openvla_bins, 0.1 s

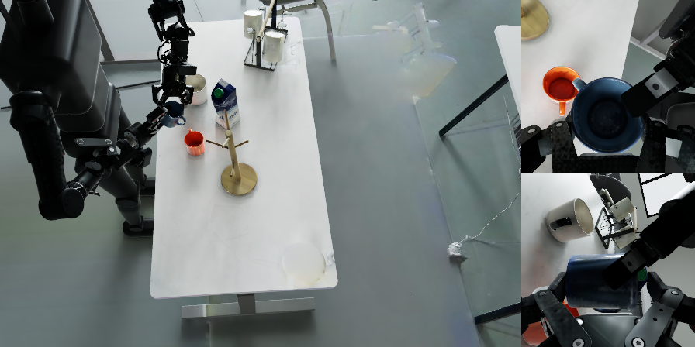R -318 -205 1527, 57 -58 58, 39 -43 -81, 88. L -305 -206 1531, -14 90 42, -87 9 -48, 66. Camera 1443, 0 -46 -89

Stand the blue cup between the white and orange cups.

123 134 122 128 128 128 255 130 127 133 127 130 125 73
